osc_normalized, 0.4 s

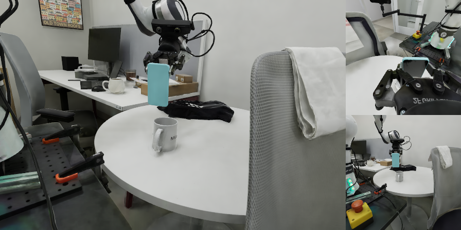R 438 -10 249, -69 -53 -50, -62 79 1, 72. Camera 71 -529 322, 61 73 -32, 78 -63 6

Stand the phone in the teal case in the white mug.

[0.001, -0.103, -0.031, -0.042, 0.069, 0.012, 0.27]
